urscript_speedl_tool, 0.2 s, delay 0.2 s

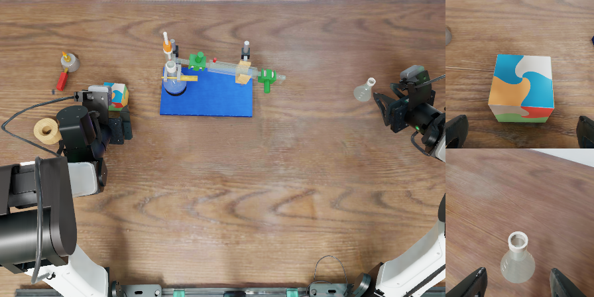R 380 825 419, -43 47 77, 87 -1 49, 46. L -255 850 387, 3 54 84, 100 0 -4, 78. Camera 906, 1 95 32, 100 -1 0

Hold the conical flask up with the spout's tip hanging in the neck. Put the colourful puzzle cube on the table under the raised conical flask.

speedl(in_tool([0.000, 0.000, 0.000, 0.00, 0.00, 0.00]), a=5) # right
rq_move(128) # right
speedl(in_tool([0.000, 0.000, 0.000, 0.00, 0.00, 0.00]), a=5) # left
rq_move(39) # left
